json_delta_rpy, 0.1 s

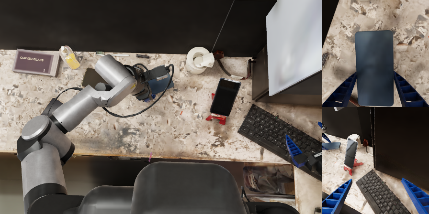R 243 -413 256, 75 32 -58, 39 -92 -1, 102. L 428 64 40, 14 -31 -94, -91 -42 0, 73. Camera 133 9 1164, 19 1 -98, 3 -100 0

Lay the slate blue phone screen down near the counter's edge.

{"left": {"grip": 0.51}}
